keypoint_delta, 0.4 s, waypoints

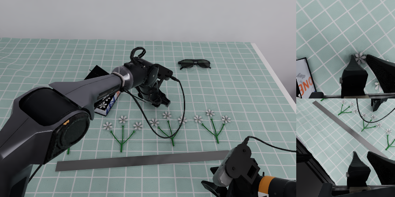R 171 456 121, -45 79 41, 68 1 74, 35. L 41 527 412, 21 94 28, 80 0 -59, 35. Camera 542, 3 78 63, 100 -4 0

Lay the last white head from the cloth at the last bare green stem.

R500500500497500497503500504 L499503500504500496496500501
